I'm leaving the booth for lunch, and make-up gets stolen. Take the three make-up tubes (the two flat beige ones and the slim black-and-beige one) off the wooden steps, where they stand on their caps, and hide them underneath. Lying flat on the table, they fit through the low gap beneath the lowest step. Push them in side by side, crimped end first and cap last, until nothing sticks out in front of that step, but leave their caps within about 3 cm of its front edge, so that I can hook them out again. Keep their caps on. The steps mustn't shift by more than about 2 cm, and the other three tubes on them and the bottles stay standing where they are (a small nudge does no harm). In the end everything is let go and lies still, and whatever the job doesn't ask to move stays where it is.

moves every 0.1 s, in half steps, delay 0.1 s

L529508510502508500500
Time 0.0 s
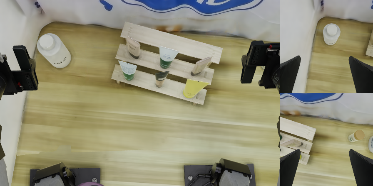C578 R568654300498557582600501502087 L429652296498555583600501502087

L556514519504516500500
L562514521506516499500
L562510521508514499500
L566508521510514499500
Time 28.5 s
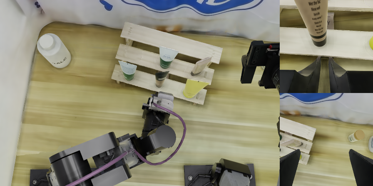C578 R568654300498557582600501502087 L514722294521526594597503478013

L504502502
hold
hold
hold
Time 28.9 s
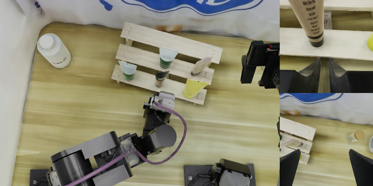C578 R568654300498557582600501502087 L515722294522526594597503477013

hold
L497494490
L492488481496500500500
L490482471
L491468467496498494500
L486446459492492495513
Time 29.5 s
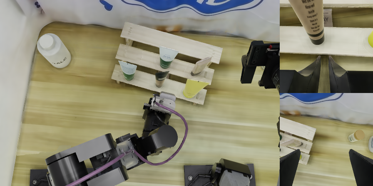C578 R568654300498557582600501502087 L515721292522530593597505475013

L478424456488484495513
L491384469493478485521
L508356481496472474515
L509354493496470474516
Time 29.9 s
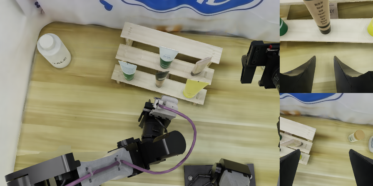C578 R568654300498557582600501502087 L510711285512542590597514480039

L510358499496468472508
L511360507498468472512
L511362511498468474508
L514376523500466474511
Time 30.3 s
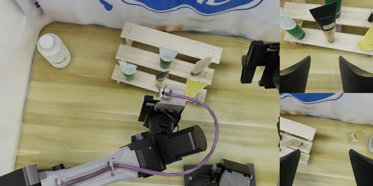C578 R568654300498557582600501502087 L511690284501549587599512493055

L515398537500464478507
L509440539503468486500
L507468536505476488500
L502482528505482492500
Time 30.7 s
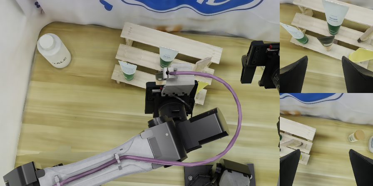C578 R568654300498557582600501502087 L514678289492551585600504507061

L496484522506484496500
L496484520506486498500
L498484518506486499500
L496482520506486499500
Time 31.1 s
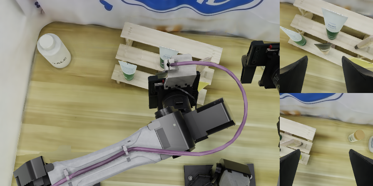C578 R568654300498557582600501502087 L515677292488552584599503512061

L496484518508488499500
L493484515508490499500
L491486509508492501500
L491488507506494501500
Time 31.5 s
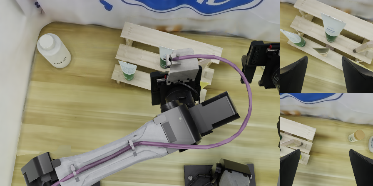C578 R568654300498557582600501502087 L516676294486552584599502515061

L488490505506494501500
L488490505506494501500
L490490503506494501500
L492490505506496501500
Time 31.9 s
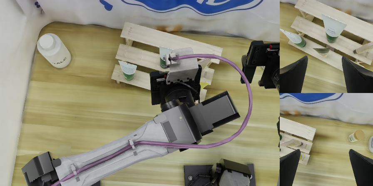C578 R568654300498557582600501502087 L515676294485551584599503516061

L496494504
L496498502
hold
hold
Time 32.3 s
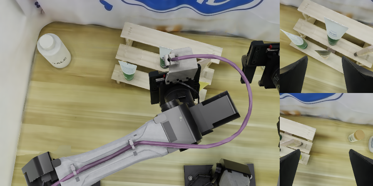C578 R568654300498557582600501502087 L514675295483549585598503518061

hold
hold
L498514504496500498500
L495524510494500499500
L493538513490502501500
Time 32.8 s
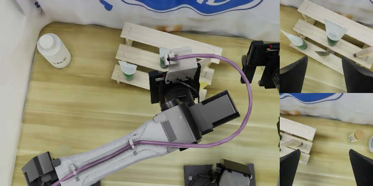C578 R568654300498557582600501502087 L515674296483549586598500519061

L489550509486504503500
L490554505482506506500
L490548503482508506500
L494544501484508503500
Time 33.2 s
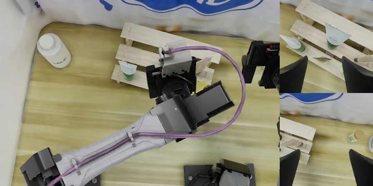C578 R568654300498557582600501502087 L513679300483552584598499520061

L496538494486508505500
L495532492488508505500
L496532494488506503500
L494534497488506503500
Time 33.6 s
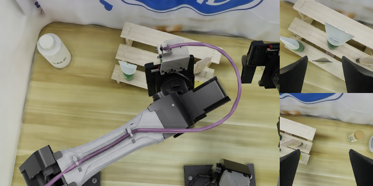C578 R568654300498557582600501502087 L513682301484554583598500519061

L494534499488506503500
L496532494488506505500
L497528492488506505500
L499526490490506505500
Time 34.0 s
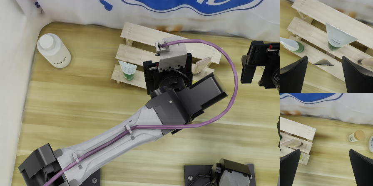C578 R568654300498557582600501502087 L513683302484555582598500519061

L499524490490506505500
L497524490490506505500
L497524490492506505500
L497524490492506505500
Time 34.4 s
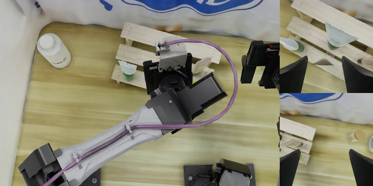C578 R568654300498557582600501502087 L513684301485556581598500519061

L497518492494504502500
L500508496
hold
hold
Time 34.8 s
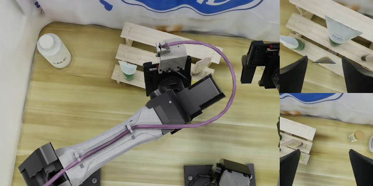C578 R568654300498557582600501502087 L512687300485558580599502517061

hold
L500496500
L500496500
L500496500
L500496500
L500496500
L500496500
L500496500
L500496500500500500468
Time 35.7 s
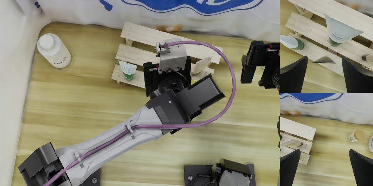C578 R568654300498557582600501502087 L512687300485559580599502517061

L500496500500500500468
L500496500500500500482
L500496500500500500494
L500496500500500500494
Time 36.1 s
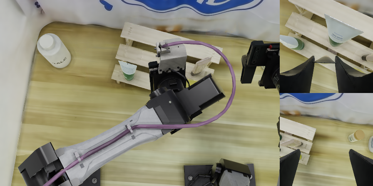C578 R568654300498557582600501502087 L512687300485559580599502517036

L500496500500500500494
L500478500500500500504
L500460500
L506442501
L514432503505500492500
L514450503505500492500
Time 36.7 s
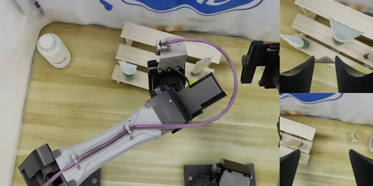C578 R568654300498557582600501502087 L511681300484559579598505516036

L512470503503500494500
L510482501
L510484501
L512486501504500496500
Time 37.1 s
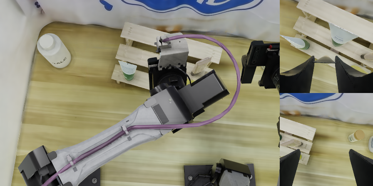C578 R568654300498557582600501502087 L511679300484559579599505516036

L512488501504500496500
L508490501
L504496502
hold
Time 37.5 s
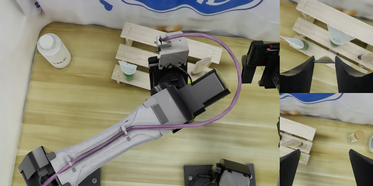C578 R568654300498557582600501502087 L512678300485559579599503517036

hold
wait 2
L506504471490510499500
L509506443480520498500
L513508419469528495500
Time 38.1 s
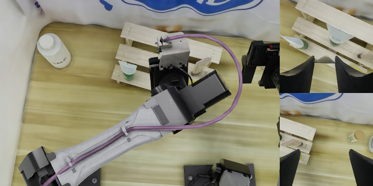C578 R568654300498557582600501502087 L513678297486561578599504514036

L512506407465532493500
L512516403461532493500
L512532401460532497500
L508534423468524501500
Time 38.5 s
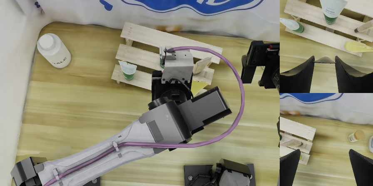C578 R568654300498557582600501502087 L516678284500573569600501499036

L506544423466524503500
L503550419466524505500
L501550422468522505500
L503552417466522505500
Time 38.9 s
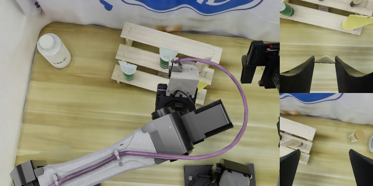C578 R568654300498557582600501502087 L519683274505581558599501489036

L503554415464522505500
L501552420466520507500
L501560422467520509500
L504570423465520509500
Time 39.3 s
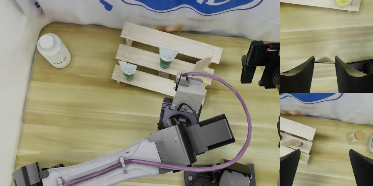C578 R568654300498557582600501502087 L521688264510588547598500479036

L500582452475516510500
L502586480483510507500
L499584516501508506500
L499578540516506503500
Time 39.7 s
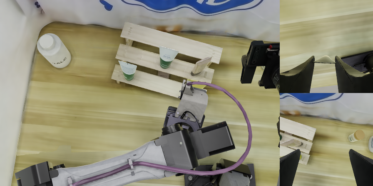C578 R568654300498557582600501502087 L525697260514590541597497474036

L487560535513504507500
L478558546521502510500
L485564559531502507500
L481578564537500507490
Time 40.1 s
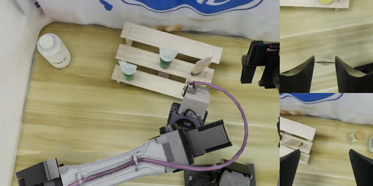C578 R568654300498557582600501502087 L529703268521582553596493473037

L475584558537500509490
L465572537525500516504
L460574529522498518500
L462574527523500516490
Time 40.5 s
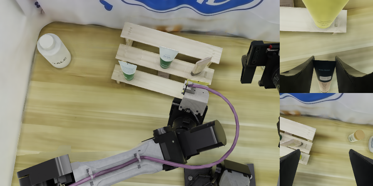C578 R568654300498557582600501502087 L532709276525569568596493473037

L464574525523500516490
L461562513516500519504
L461558511512500521500
L465556511511502517500
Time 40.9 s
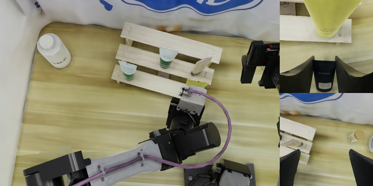C578 R568654300498557582600501502087 L532714280525561576596494473036

L467554511511502515500
L464548503507502517500
L466546503506502518500
L468548505507502515500
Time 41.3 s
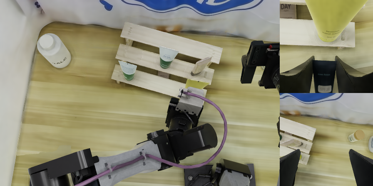C578 R568654300498557582600501502087 L532716282525556579596495473036

L470550505507500515500
L468550505507500515500
L468546501505500516500
L468540497503502516500
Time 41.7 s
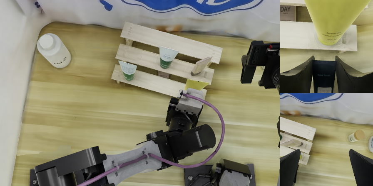C578 R568654300498557582600501502087 L532718284525551582596495474036

L467536495499502516500
L469536493499502516500
L471536492497502516500
L471536492497502514500
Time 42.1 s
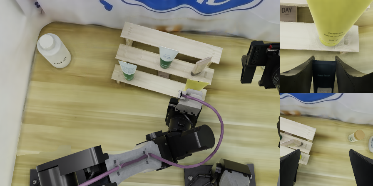C578 R568654300498557582600501502087 L531719284524551583596497474036

L475530494497504512500
L484518495499502508500
L496506498
hold
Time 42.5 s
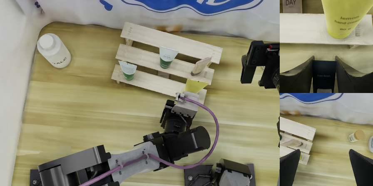C578 R568654300498557582600501502087 L528723283522553582596503473036

hold
hold
L502500500500500498514
L502500500500500498508
hold
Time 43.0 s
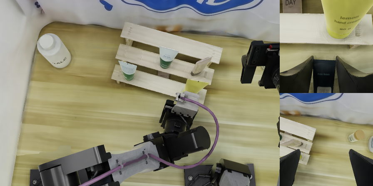C578 R568654300498557582600501502087 L528723283522553582596502473046

hold
hold
hold
hold
L500500500498500500522
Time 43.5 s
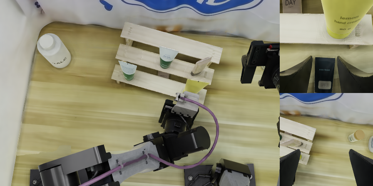C578 R568654300498557582600501502087 L528723283522552582596502473044

L500500500498500500522
L502500500500502500512
hold
hold
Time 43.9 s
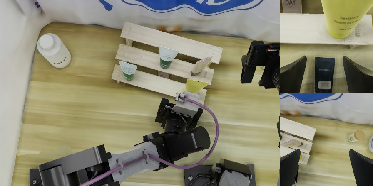C578 R568654300498557582600501502087 L528723283522553582596502473065

hold
L494496476500500500521
L488490453502500500521
L482484435504500498512
L480476429505498494500
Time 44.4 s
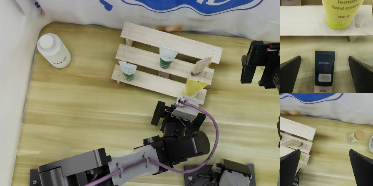C578 R568654300498557582600501502087 L527724277523554581595505470086

L478476436507496491500
L479474440507492489500
L480478448507490487491
L484482455507490485491
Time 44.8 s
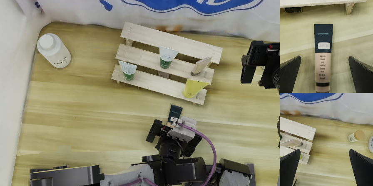C578 R568654300498557582600501502087 L523723265524553581594507468083

L487482465507490485495
L491482483505490488500
L493484487505492488491
L493486487505494490491
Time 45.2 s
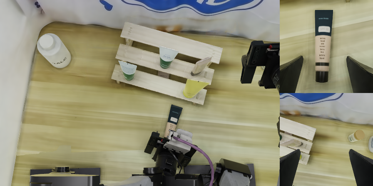C578 R568654300498557582600501502087 L521724260523552582595505470074

L493486485505494492495
L493486487505494494500
L495488486503496492500
L497490486503496492500
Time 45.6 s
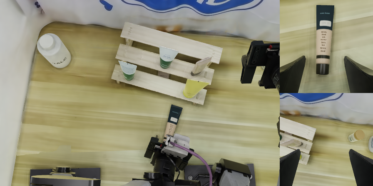C578 R568654300498557582600501502087 L520724257523551583595505471069

L497492486501496494500
L497492490501496494500
L501490494501498494500
L502490498
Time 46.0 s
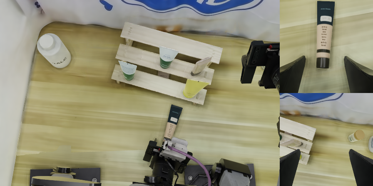C578 R568654300498557582600501502087 L519724255523551583596503471069

L502490498
L500490500
L500490500
L500490500
L502490500
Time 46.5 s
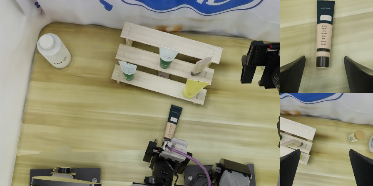C578 R568654300498557582600501502087 L519724255523551583596503471069

L502492502
L502492502
L502492502
L502494502
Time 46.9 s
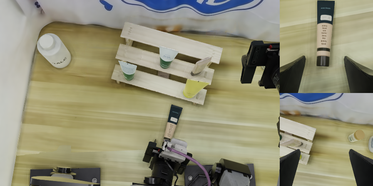C578 R568654300498557582600501502087 L519723254523550583596503471069

L502496502
hold
hold
L502500500502498500460
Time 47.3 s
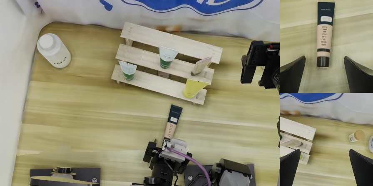C578 R568654300498557582600501502087 L519723255523550584596503472069

L502500500500500500460
L502500500500500500465
L504500500500500500485
L504500500500500500492
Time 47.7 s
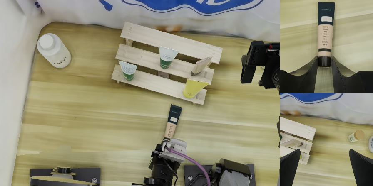C578 R568654300498557582600501502087 L519723255523549584596503472022

L504500500500500500494
L504500500500500500494
L504500500500500500494
L507498517500500500504
L513496533502500498500
L514498551
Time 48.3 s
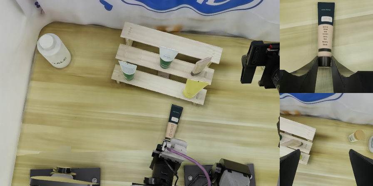C578 R568654300498557582600501502087 L522722256525548584596498472022

L505504562503502508500
L500512566503504514500
L496522567504506520500
L491530565502508522500
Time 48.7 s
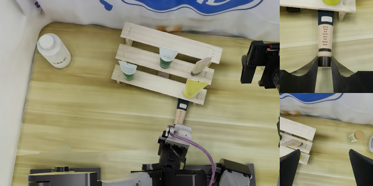C578 R568654300498557582600501502087 L527719267526544586597493475022

L491532563502508522500
L493530563502508520500
L495526563502508520500
L501524562502508518500
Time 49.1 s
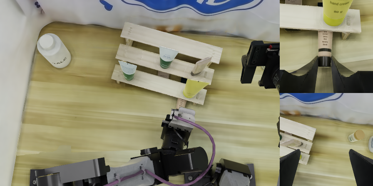C578 R568654300498557582600501502087 L528720279524542587597497475022

L509518555499508514500
L516512543499508508500
L514506523498508504500
L511506509498508504500
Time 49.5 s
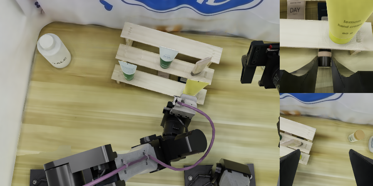C578 R568654300498557582600501502087 L528722286523543588597501475022

L508506503498508502539
L508506505498506502539
L506508503498506502523
L504510504496504502500
